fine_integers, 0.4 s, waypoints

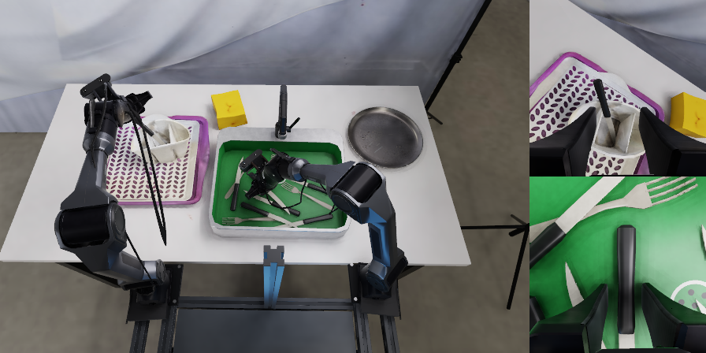R 304 2 21, 23 20 -95, 66 -75 0, 32. L 429 368 262, 67 15 -73, 45 -86 24, 42. Camera -170 3 974, 47 -1 -88, -2 -100 0
30442,208,2091,-28120,-10608,-4358,3171,42943,36842,26175,27577,8039,11380,4191

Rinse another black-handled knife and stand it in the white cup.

30437,203,2092,-28122,-10611,-4352,3194,42842,36715,26676,27593,7969,11286,4198
